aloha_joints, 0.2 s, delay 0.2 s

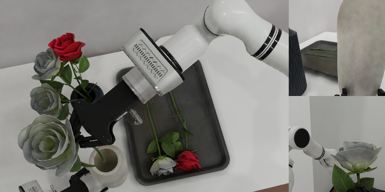R joints 75 79 -120 -69 -29 -69 108, 253 129 511, -39 88 -27, 91 41 6, 2. L joints -5 -83 146 60 12 53 -37, 248 141 98, 33 -85 -42, -93 -36 0, 60. Camera 97 39 1039, 37 -9 -93, -23 -97 0
[-0.096, -1.451, 2.550, 1.052, 0.214, 0.920, -0.641, 1.00, 1.313, 1.378, -2.090, -1.203, -0.500, -1.203, 1.880, 0.04]

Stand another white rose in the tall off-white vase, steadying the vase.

[-0.096, -1.451, 2.550, 1.052, 0.214, 0.920, -0.641, 1.00, 1.129, 1.489, -2.173, -1.299, -0.583, -1.102, 1.746, 0.00]
